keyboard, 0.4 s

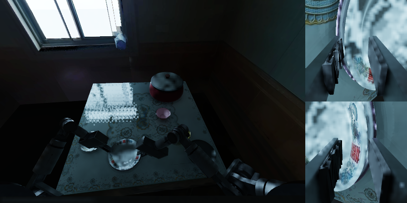R -71 798 349, -57 82 9, 81 58 -12, 23. L -272 804 380, 57 82 -8, 81 -57 -12, 23. Base. Camera 864, 0 70 71, 100 0 0

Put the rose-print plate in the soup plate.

R> d14 r20 s3 x1 L> a8 r12 w1 x1
